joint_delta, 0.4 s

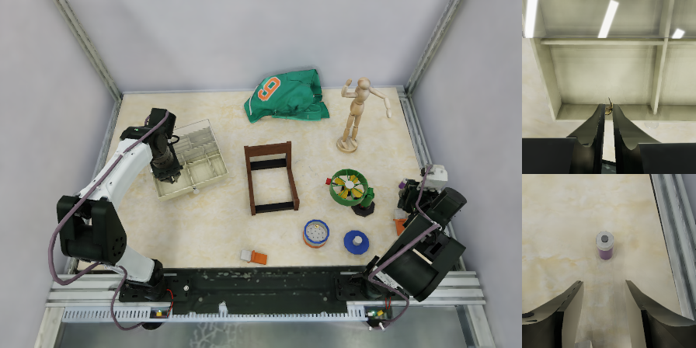R joints -46 73 17 26 -34 -18, 273 -458 56, 89 -11 -44, -13 -99 -2, 39. L joints -9 88 72 -57 -10 -30, 302 269 122, 29 13 -95, 38 -92 -1, 7. Camera -165 -23 952, 50 2 -87, 0 -100 -3

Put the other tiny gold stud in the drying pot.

R500500500500500500501 L392534606375529649493
